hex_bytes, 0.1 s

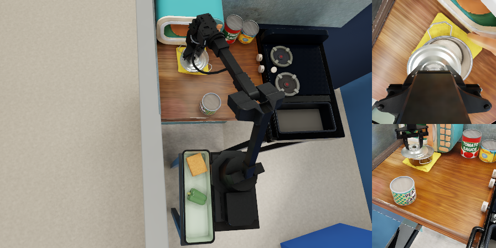R 105 631 392, 0 100 -2, 75 1 66, 36. Camera 770, 12 96 24, 99 -13 0

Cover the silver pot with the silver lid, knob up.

81282180A8078137F8FFF
